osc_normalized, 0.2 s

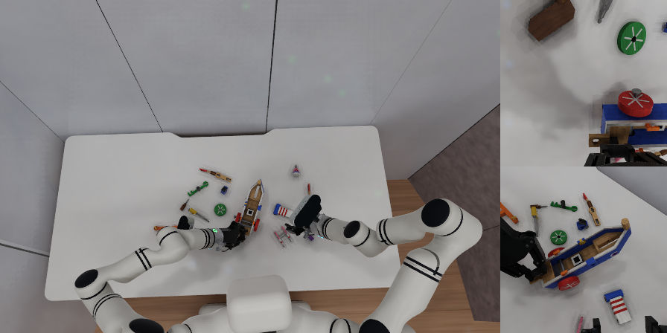R 321 -123 169, 34 35 -87, 77 -64 5, 54. L 293 41 82, 17 -57 -81, 85 -32 41, 24. Camera 68 22 1350, 34 -1 -94, -3 -100 0

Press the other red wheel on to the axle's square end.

[0.002, -0.002, 0.001, 0.000, 0.000, 0.000, -0.76, 0.005, -0.093, 0.015, -0.012, 0.194, 0.317, 0.79]
